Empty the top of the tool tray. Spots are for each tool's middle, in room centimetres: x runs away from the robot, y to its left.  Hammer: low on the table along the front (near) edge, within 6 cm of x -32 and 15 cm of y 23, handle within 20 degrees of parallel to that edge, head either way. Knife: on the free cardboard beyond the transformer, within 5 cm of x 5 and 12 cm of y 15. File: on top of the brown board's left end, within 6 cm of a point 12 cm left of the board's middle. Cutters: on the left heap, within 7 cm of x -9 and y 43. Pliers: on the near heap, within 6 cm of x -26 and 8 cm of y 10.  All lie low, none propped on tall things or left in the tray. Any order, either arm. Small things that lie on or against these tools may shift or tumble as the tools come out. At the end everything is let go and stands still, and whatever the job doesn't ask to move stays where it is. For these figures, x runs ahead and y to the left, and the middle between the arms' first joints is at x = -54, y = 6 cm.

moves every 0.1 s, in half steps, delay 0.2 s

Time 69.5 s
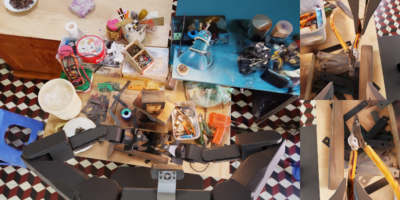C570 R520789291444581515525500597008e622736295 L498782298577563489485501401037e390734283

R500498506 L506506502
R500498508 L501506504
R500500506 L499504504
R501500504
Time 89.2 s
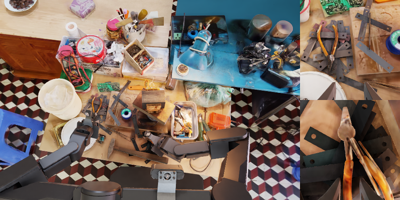C570 R510814305471594521555499583022e596753303 L435783328516572567597500477031e374717253

R495496495
R495496496
R499490496
R502482494
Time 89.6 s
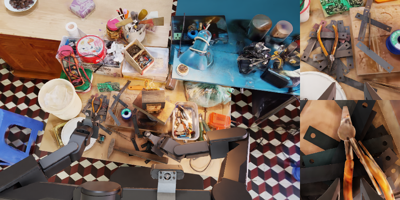C570 R510815305471594520555499583023e596753303 L435783328516572567597500477031e374717253

R507460491
R515442492
R522418494
R531406500
R527404499505500504500
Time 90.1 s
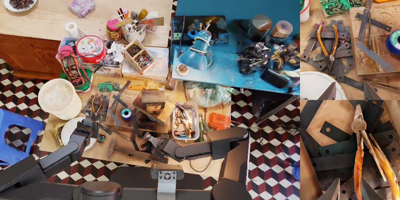C570 R510808300471594518555501584023e597751303 L435783328516572567597500477031e374717253

R524410496505500504500
R519430499505500504500
R513448506505500504500
R509470511
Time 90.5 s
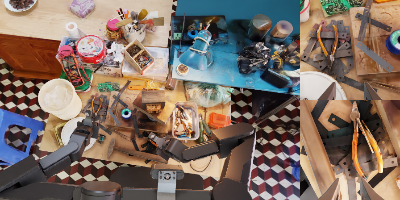C570 R515794297472594518555500584023e601745306 L435783328516572567597500477031e374717253

R506482514
R508486517
R508488517
R508488517
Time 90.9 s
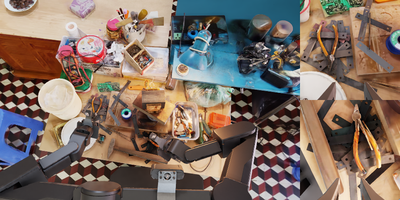C570 R516791296471594518554500584023e601743307 L435783328516572567597500477031e374717253

R508488517
R505490512
R501494504
hold
hold
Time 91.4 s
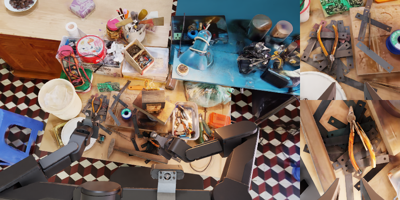C570 R517789298471594520555499584023e602742307 L435783328516572567597500477031e374717253

hold
hold
hold
hold
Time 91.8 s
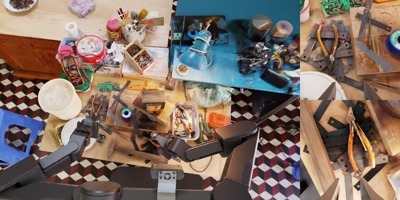C570 R517789298471593520555499584023e602742307 L435783328516572567597500477031e374717253

hold
hold
hold
hold
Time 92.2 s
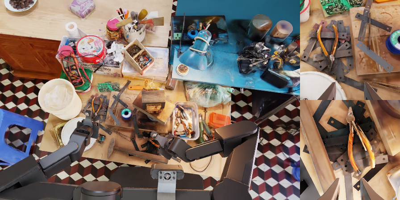C570 R517789298471593520555499584023e602741307 L435783328516572567597500477031e374717253

hold
hold
hold
hold
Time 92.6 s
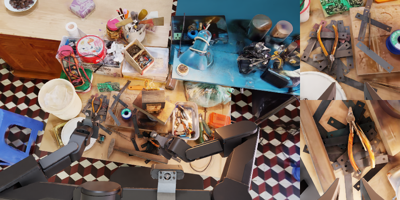C570 R517789298471593520555499584023e602741307 L435783328516572567597500477031e374717253

done
